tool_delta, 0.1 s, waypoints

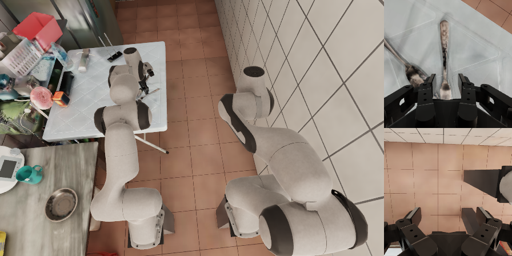R 203 857 487, 2 100 -5, 12 -5 -99, 85. L -336 1091 881, 2 100 0, 57 -1 -82, 36. Camera 1164, -2 88 48, 100 2 0

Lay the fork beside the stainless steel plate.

L501495503501501500500
